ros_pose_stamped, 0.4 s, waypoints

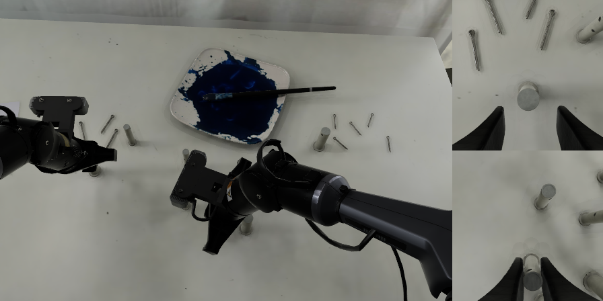R 234 15 83, 15 34 -93, 94 -34 3, 13. L 332 267 84, 36 1 -93, 2 -100 0, 40. Camera 4 0 716, 49 -1 -87, 2 -100 2
right_pose: {position: {x: 0.2343, y: 0.0150, z: 0.0833}, orientation: {x: -0.801, y: -0.568, z: -0.160, w: 0.096}}
right_gripper: {position: 0.0130}
left_pose: {position: {x: 0.3319, y: 0.2674, z: 0.0840}, orientation: {x: -0.983, y: -0.011, z: -0.182, w: 0.004}}
left_gripper: {position: 0.0398}

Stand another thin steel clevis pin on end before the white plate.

right_pose: {position: {x: 0.2297, y: 0.0272, z: 0.0718}, orientation: {x: -0.794, y: -0.580, z: -0.152, w: 0.100}}
right_gripper: {position: 0.0000}
left_pose: {position: {x: 0.3349, y: 0.2691, z: 0.0851}, orientation: {x: -0.982, y: -0.012, z: -0.190, w: 0.004}}
left_gripper: {position: 0.0396}
